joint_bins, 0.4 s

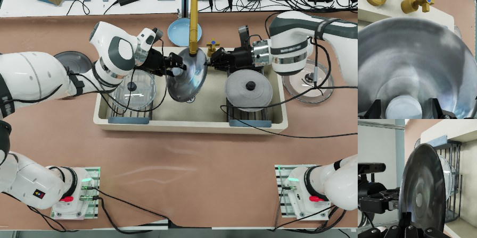R joints 30 -1 2 -133 98 129 -39, 429 -62 325, 4 94 -34, -2 -34 -94, 4. L joints -27 3 -14 -126 -67 144 13, 427 39 275, 4 -73 -68, -3 -68 73, 71. Camera -38 30 1035, 32 1 -95, 0 -100 -2

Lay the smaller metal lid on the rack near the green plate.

128 128 128 128 128 128 128 0 130 128 126 128 128 128 128 202
